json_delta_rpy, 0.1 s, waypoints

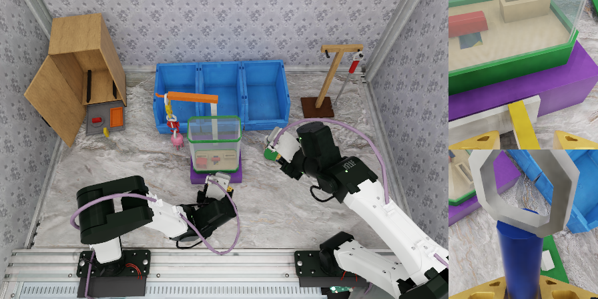R 253 -165 205, 62 33 -71, 73 -58 36, 16. L 221 4 41, 84 -26 -48, -30 -96 0, 31. Camera -153 -5 943, 49 0 -87, 0 -100 0

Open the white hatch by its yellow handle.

{"right": {"position": {"x": -0.3, "y": 0.9, "z": 1.2}, "rotation": {"roll": 0.6, "pitch": -0.2, "yaw": 0.4}, "grip": 0.00}, "left": {"position": {"x": 1.3, "y": -1.1, "z": 1.8}, "rotation": {"roll": -0.4, "pitch": -0.7, "yaw": 0.4}, "grip": 0.32}}
